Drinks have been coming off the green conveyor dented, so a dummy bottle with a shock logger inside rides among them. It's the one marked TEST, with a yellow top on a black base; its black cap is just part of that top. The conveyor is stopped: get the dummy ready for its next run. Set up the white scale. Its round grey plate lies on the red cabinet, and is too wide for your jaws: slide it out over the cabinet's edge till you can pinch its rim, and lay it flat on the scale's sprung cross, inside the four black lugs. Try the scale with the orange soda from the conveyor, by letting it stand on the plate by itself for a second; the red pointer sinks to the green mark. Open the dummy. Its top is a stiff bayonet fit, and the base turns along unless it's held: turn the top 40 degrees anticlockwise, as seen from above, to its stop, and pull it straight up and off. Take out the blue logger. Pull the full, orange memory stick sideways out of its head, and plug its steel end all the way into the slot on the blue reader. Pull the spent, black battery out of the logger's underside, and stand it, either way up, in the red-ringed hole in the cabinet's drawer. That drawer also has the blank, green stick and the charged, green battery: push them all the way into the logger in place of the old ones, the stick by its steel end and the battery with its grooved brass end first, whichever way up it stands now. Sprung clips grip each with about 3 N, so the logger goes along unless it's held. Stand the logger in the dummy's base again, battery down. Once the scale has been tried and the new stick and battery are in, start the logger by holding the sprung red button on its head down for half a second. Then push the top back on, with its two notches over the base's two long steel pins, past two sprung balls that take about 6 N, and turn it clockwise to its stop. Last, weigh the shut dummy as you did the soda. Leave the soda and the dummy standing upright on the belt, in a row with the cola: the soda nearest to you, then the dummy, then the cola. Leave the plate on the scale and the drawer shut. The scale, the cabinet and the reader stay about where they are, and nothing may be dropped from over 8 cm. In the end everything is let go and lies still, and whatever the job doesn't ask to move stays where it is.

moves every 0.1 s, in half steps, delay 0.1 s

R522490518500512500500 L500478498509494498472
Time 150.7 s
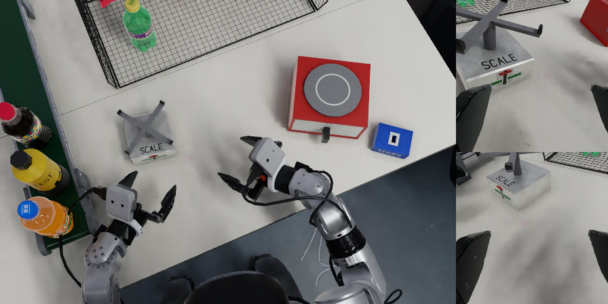C573 R497715314418534546551508585082e556705254 L462716303541531586591481463082e448708220

R545480536498522500500 L501456496519488497472
R554476542498526500500 L499448498524486496484
R557472545498528500500 L492444498523484497500
R560470548498530500500 L486444499520482501500
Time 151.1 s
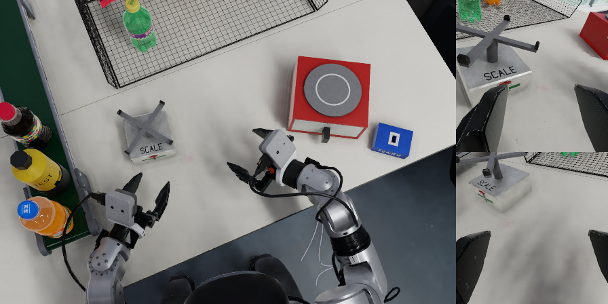C573 R504712319424535554560509579082e556705255 L462711302536522590593482467054e450709217

R557474543498526500500 L486450497518484500500
R559476543499528498500 L476458496514480503500
R562476548497532497500 L464466495509474506500
R555480542496528499500 L466470498507476506500
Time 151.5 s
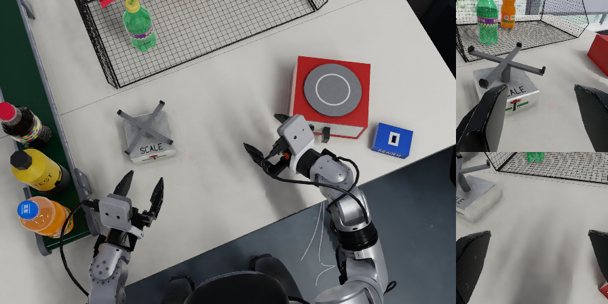C573 R513708326434536566572508569082e557704258 L459703302526514596596486476054e453709216

R559486543494530499500 L458474496502474507500
R565488547495534497500 L448474495500470508500
R551488537495526497500 L458480496500476508500
R553494538493528494500 L456478495500474508500
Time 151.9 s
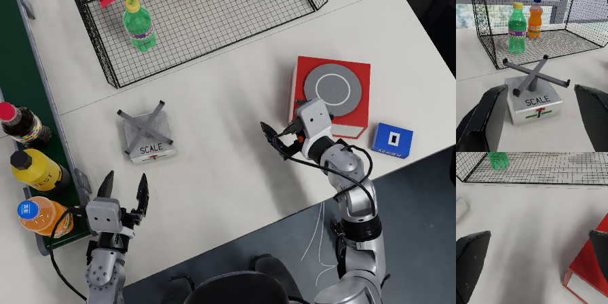C573 R522705334447539575583509554082e556702262 L451698302509513599599492492054e453710216

R559496543491534494500 L448476495500468508500
R568498552490542491500 L437470495501462513500
R572506551488544491500 L434470494501460513500
R569510548486542490500 L454482495500474508500
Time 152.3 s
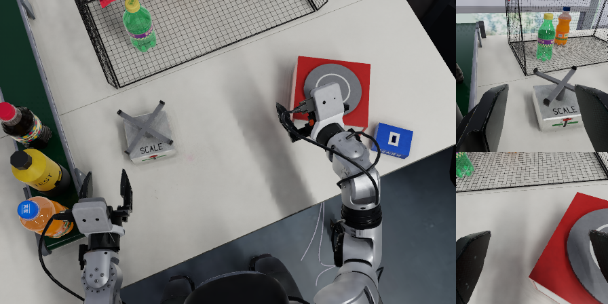C573 R531704342463543582592509537082e554700267 L443693301491512599599497510054e453710219

R569510546486542490500 L476494496499486504500e487496501
R546508530489528493500 L493502496e487494493
R541510526491526494500
R539506526494526492500
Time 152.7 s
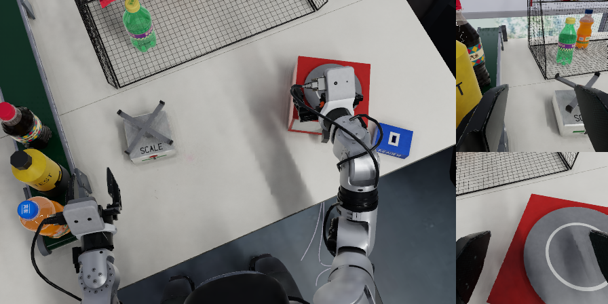C573 R540705348482550584598507517082e550697273 L438691300481511598598501519054e451709220

R540502530494526492500
R530500520495518495500
R525500516497514495500
R523496516497514495500
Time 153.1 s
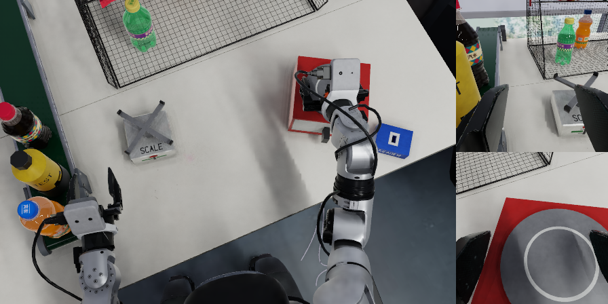C573 R545707352494555584600505504082e548695276 L438692301481511598598500519054e451709219

R520494517499514496500 Le487494495
R519494515499512496500 Le485494494
R519494515499510496500
R517492516499510496500
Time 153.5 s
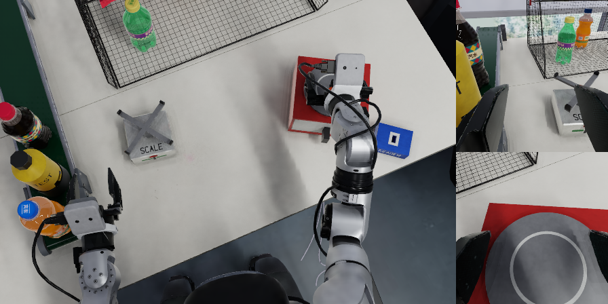C573 R548707354501556583600503497082e547693278 L438692300481511598598501519054e450709219

R517492514499510496500
R518492513499510494500
R510492509501506496500
R507490506
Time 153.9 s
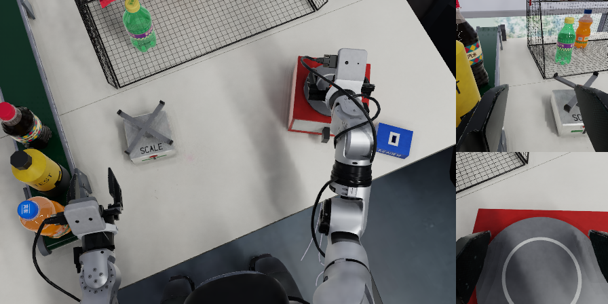C573 R550708356505558581600502492082e546691279 L438692301481511598598500519054e450709219

R503486505
R501488504
R501488504
R501488504
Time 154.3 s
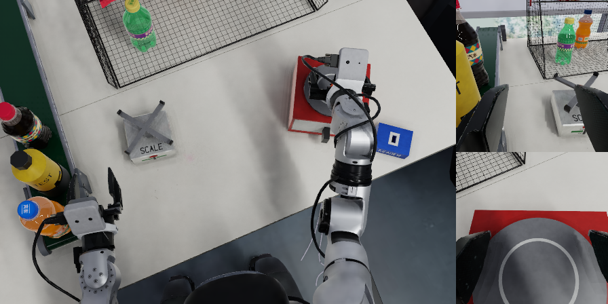C573 R551708356506558581600502491082e546691280 L438692301481511598598500519054e450708219

R501490502
R500494502
R500494502
hold
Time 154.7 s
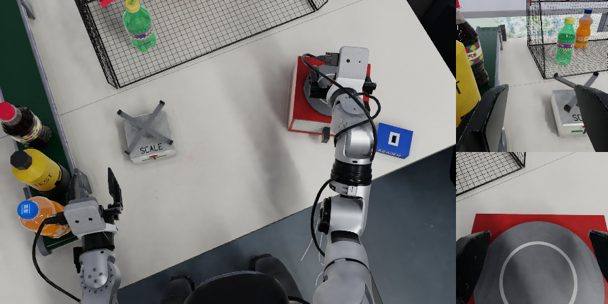C573 R551707357507557582600502491082e546691280 L438692301481511598598500519054e450708218

hold
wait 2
R502514515488502499500
R505528532477504501500
R508538535475506502500
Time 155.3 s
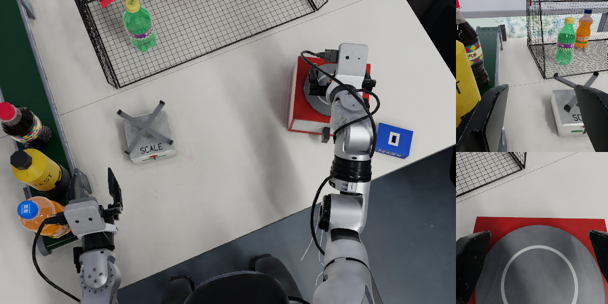C573 R551706359507559580600501490082e546688282 L438692300481511598598500519054e450708218

R507552520477506503500
R504550507485502501500
R502540500494500501500
R498520483
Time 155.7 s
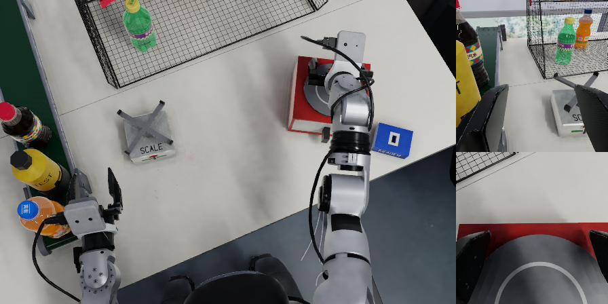C573 R552713362509568573599501487082e544679286 L438692300481511598598500519054e450708218

R495508468
R487506453
R484510447
R484508447
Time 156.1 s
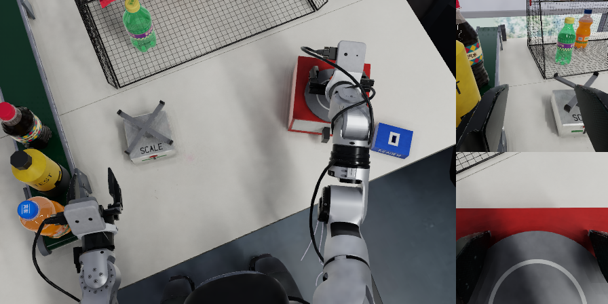C573 R552713358510566574599499487082e545686283 L438692300481511598598500519054e450708218

R486508447
R486510455
R488508464
R491506477
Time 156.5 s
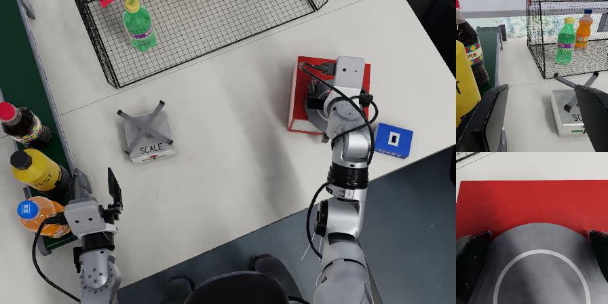C573 R551713351510566574599499487082e545692279 L438692300481511598598500519054e450708218

R493502486
R491482485502496500500
R486462482507492496500
R479460470519484490460
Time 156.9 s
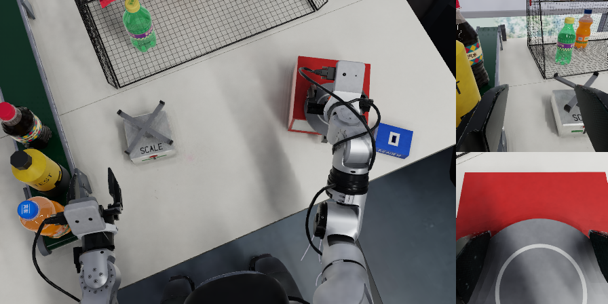C573 R551711348510566575599499488082e545694277 L438692300481511598598500519054e450708218

R471472458526478486460
R464476452532472485460
R455468456536470486472
R457466457537470484484
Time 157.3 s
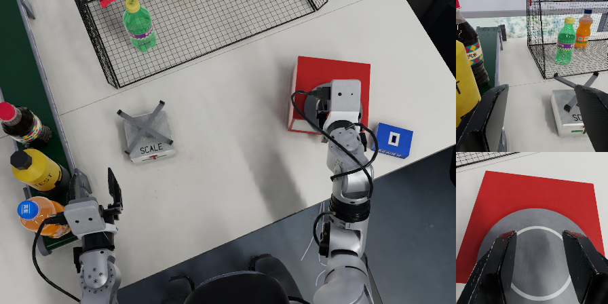C573 R548706341507554584599490498032e548700270 L438692300481511598598500519054e450708218

R457466457537472484495
R463470458535472484500
R468472461533476481500e548506431
R476480463528480478500e549498436
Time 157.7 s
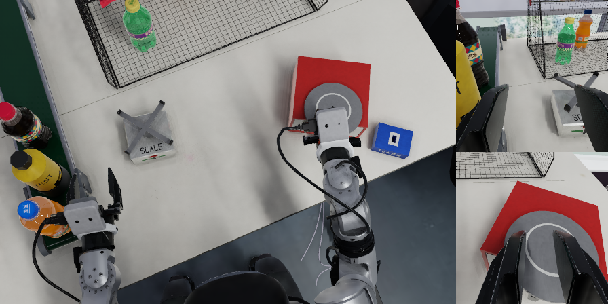C573 R543702333498536593597478511022e554705257 L438692300481511598598500519054e450708218

R474484465526480478500
R481492469523484475500
R492492473522490470500
R499498477518494467500
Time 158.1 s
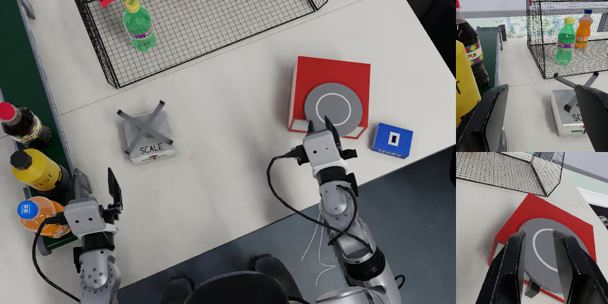C573 R539700327491523597590461518022e562703248 L438692300481511598598500519054e450708218

R503504478517496465500
R509510482513500462500
R512514484510504459500
R517520490507508456500
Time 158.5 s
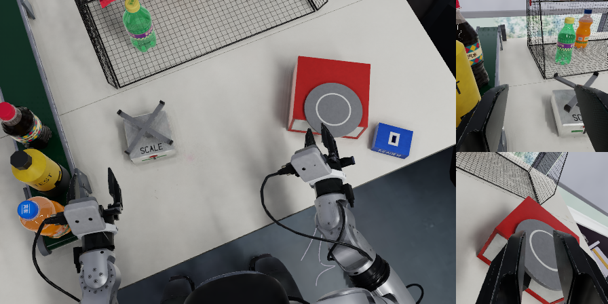C573 R537700324491516598579441517022e566700244 L438692300481511598598500519054e450708218

R521526489505510454500
R525528490506510452500
R525526492506510452500
R525526492506512452500
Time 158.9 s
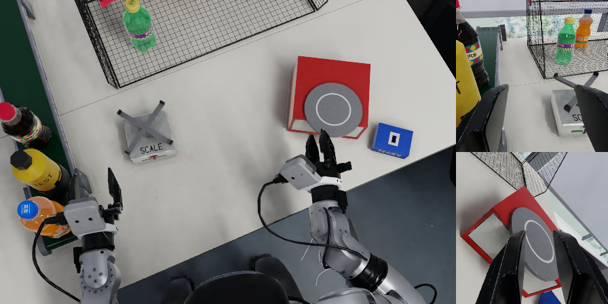C573 R539704322497513599561421513022e569698245 L438692300481511598598500519054e450708218

R523526491505512454500
R523528489506512452500
R525526490508512452500
R523524489507510454500
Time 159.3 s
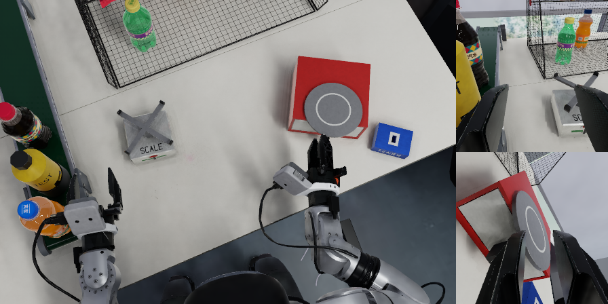C573 R541708321504510599538408508022e569698247 L438692300481511598598500519054e450708218

R521520491506510460500
R518516492504508466500
R520514493504508468500
R518516492504508468500
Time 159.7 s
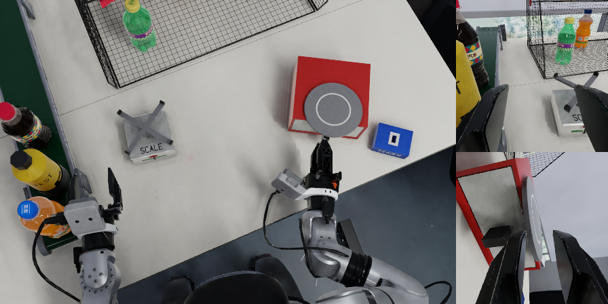C573 R542711320509506599517401504022e568698249 L438692300481511598598500519054e450708218

R518514492506508468500
R516512494503508478500
R512508495503506488500
R509502496501504496500
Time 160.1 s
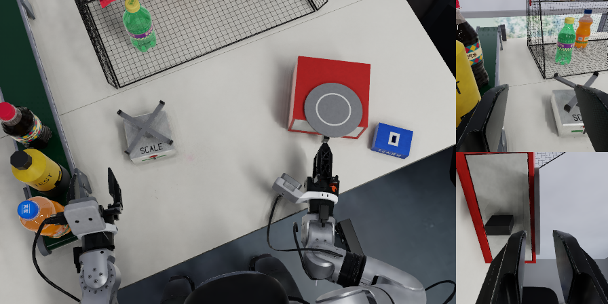C573 R544713319511503599502400502022e568698250 L438692300481511598598500519054e450708218

R509500496
R509500496
R509500496
R509498498
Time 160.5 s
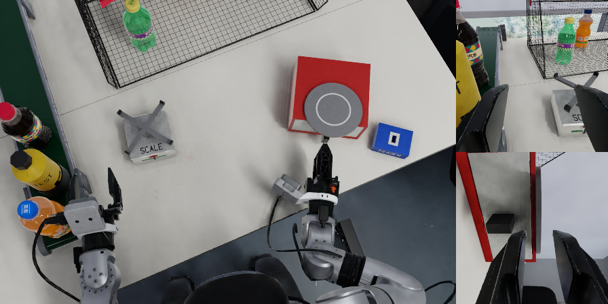C573 R544713319512502599501400502022e568698250 L438692300481511598598500519054e450708218

R506498499
hold
hold
hold
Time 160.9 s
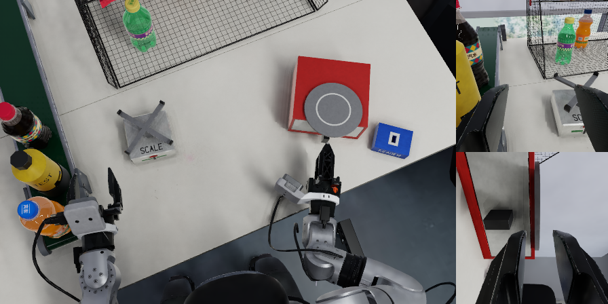C573 R545713319513502599501400502022e568698250 L438692300481511598598500519054e450708218

hold
R503500519
R508500541
R513502557
R517508558
R514506543
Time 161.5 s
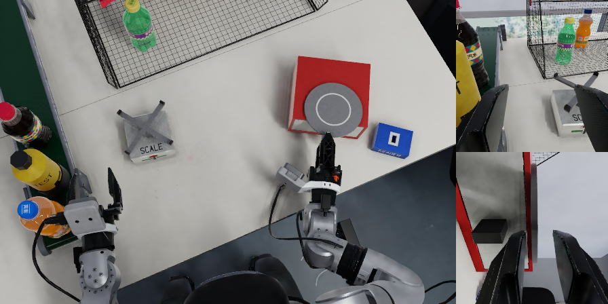C573 R545713325512501599501400501022e567698253 L438692300481511598598500519054e450708218

R511506530
R507504514500502500477
R506502508500502500477
R503500503500502500489
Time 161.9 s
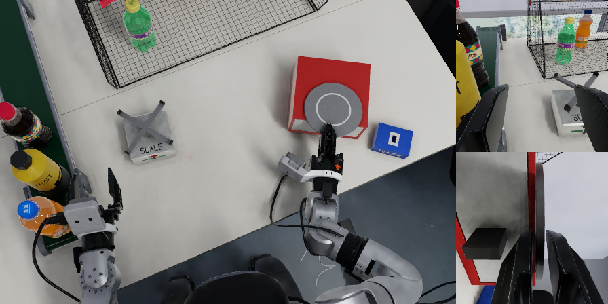C573 R547713330512501599500400501008e567697255 L438692300481511598598500519054e450708218

R503500503498500500495
R503500503498500500495
R501500502500500502495
R500478502
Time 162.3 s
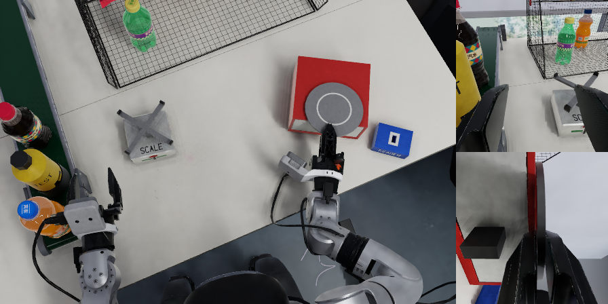C573 R547713330512501599500400501005e567697256 L438692300481511598598500519054e450708218

R498456500
R469448492503492503495
R442454486509484504495
R427462480511478505495
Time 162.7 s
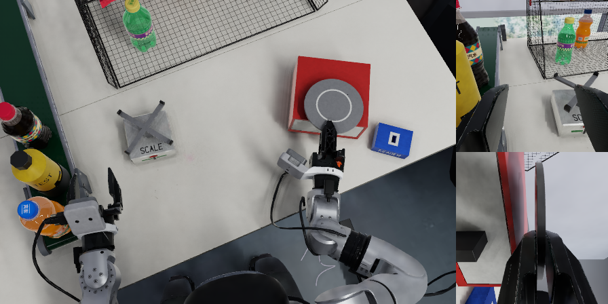C573 R544708329510502599502400502005e568695257 L438692300481511598598500519054e450708218

R423464479513476505495
R421464479513476507495
R417466478513476507495
R444476484509484504495
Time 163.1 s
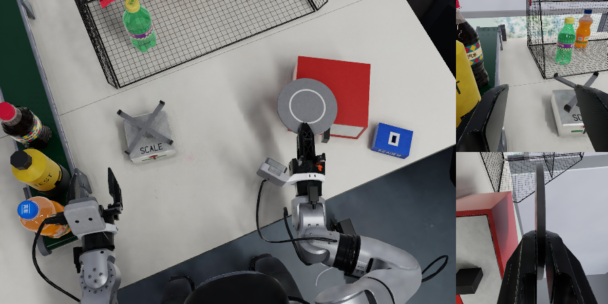C573 R531703326497497600507400497005e566696259 L438692301481511598598500519054e450708218

R445478482509484504495
R439474481511482505495
R419466478513476507495
R446476485509482504495
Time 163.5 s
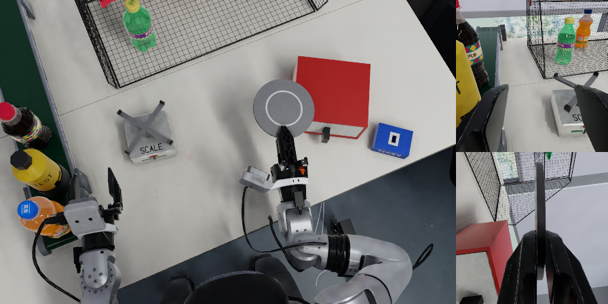C573 R520699324487492599511401493005e562697262 L438692301481511598598500519054e450708218

R447476483509482504495
R437474480511480505495
R419466476513476507495e464516512
R447476483509484504495e475514502
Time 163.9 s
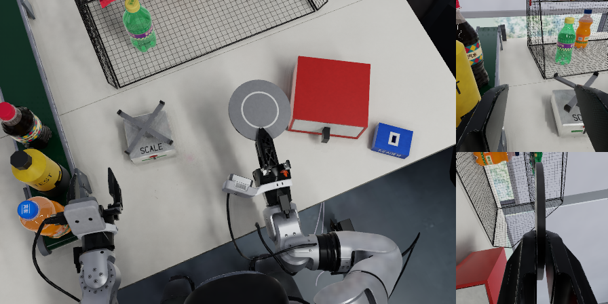C573 R510695321476487596515402491005e558698265 L438692301481511598598500519054e450708218

R447476483511484505495
R436474482511482505495
R421472479511476507495
R416480481510476502495
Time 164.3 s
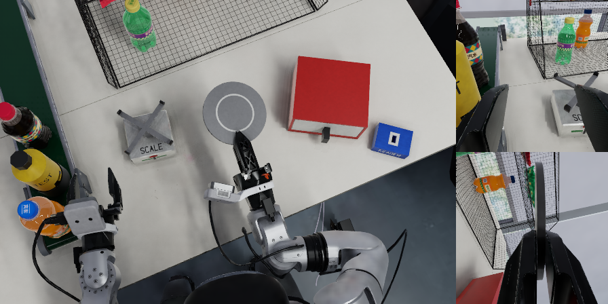C573 R499692318466482592520403489005e553700267 L438692301481511598598500519054e450708218

R415492485506474499495
R425496488507478498495
R426510492501478494495
R424524500498478489495
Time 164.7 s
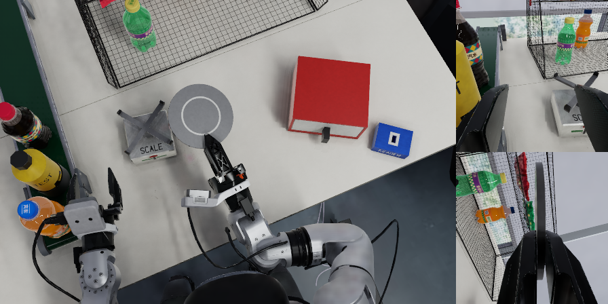C573 R486690317454479586521403488005e546700270 L438692301481511598598500519054e450708218

R430526501497480489495
R435536507493482486495
R436542509492482484495
R437544511492482484495
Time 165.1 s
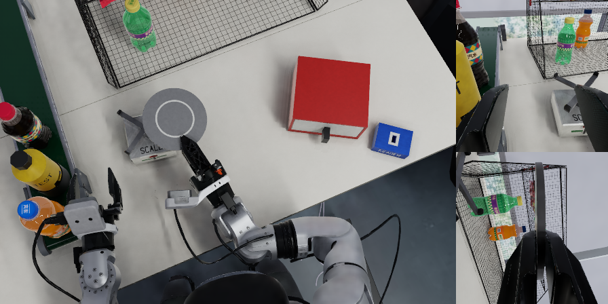C573 R474695318444486581515401493005e541699273 L438692301481511598598500519054e450708218

R457530508495488488495
R464524505496490491495
R468520506498490491495
R466518506498490491495
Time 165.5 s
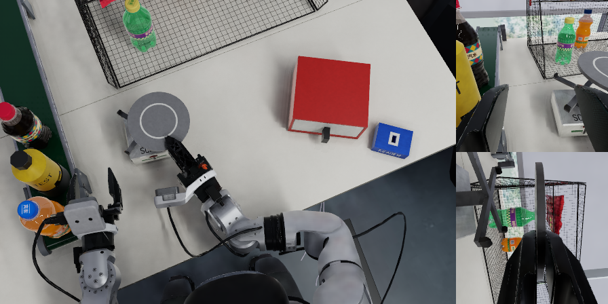C573 R467702319437494578507400498005e537698274 L438692301481511598598500519054e450708218

R470516505498492493495
R473512502497494495495
R479508501497494495495
R481506502499494496495
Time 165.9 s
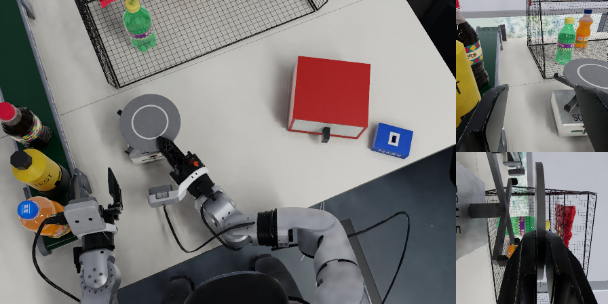C573 R463706320434499575502400500005e534697275 L438692301481511598598500519054e450708218

R479504501500494498495
R481506503500496498495
R481502502500496498495
R485494501
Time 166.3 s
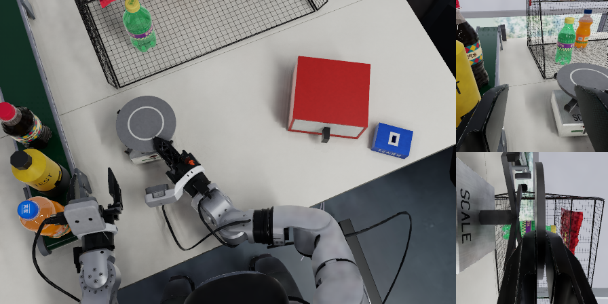C573 R461708321433502574499400502005e533697276 L438692301481511598598500519054e450708218

R490492498
R493492496
R493492496
R493492496
R492490498
R494492499
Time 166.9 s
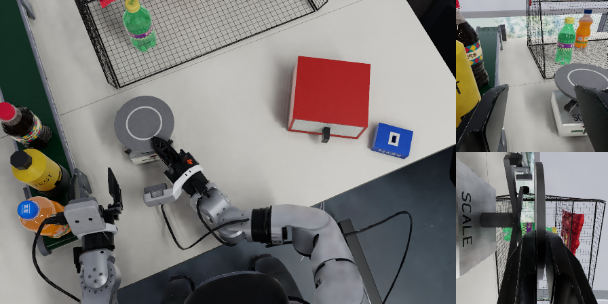C573 R460708321432503574498400502005e532697276 L438692301481511598598500519054e450708218

R496494499
R498496500
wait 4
R500510500502500500495 L490482524498484501500
R502520500504500501495 L478466546495468505500
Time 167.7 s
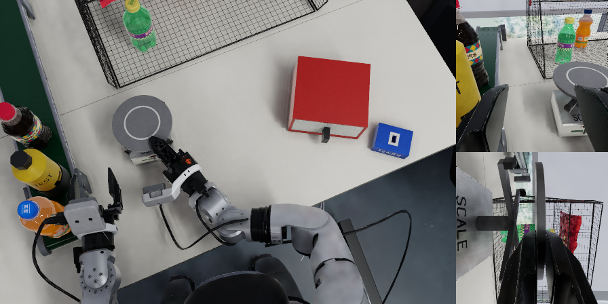C573 R459707321432501573499400501005e532696276 L438691301480511597598501520054e450708220

R504524501 L484476539493474502500
R504526501 L481494528487470501500
R502524499 L475488527489462502500
R502528499 L473480518493454502500
